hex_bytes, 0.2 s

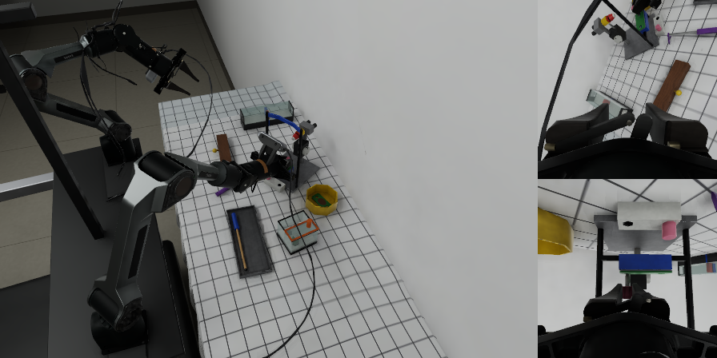R 54 736 783, 59 41 69, -76 0 65, 13. L -231 591 956, 75 67 0, -55 62 -55, 40. Camera 836, 0 72 69, 100 0 0

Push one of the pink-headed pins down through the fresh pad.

8077F17F6800800800FFF800800800800800800962
